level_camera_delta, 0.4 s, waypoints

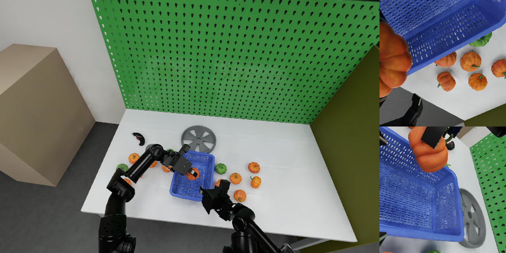R 134 1093 454, -39 50 77, 90 39 20, 99. L 50 1078 522, 71 66 -23, 47 -69 -55, 82. Camera 1280, 2 76 64, 100 -3 0

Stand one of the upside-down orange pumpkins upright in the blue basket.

R536563479470530501501 L511524515563524522489
